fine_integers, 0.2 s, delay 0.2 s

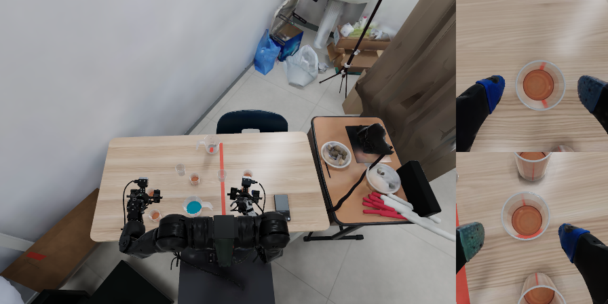R 287 -114 83, 62 -10 -78, -15 -99 1, 70. L 294 363 81, 64 -4 -77, -7 -100 0, 70. Camera -171 5 1276, 50 -3 -87, -3 -100 2
28676,-11354,8283,29031,-2115,10286,6963,29443,36348,8076,29320,-1001,10666,6976

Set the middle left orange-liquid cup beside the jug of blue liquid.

28797,-12166,12184,29422,-936,10193,6964,29474,36348,8098,29320,-1001,10666,7008
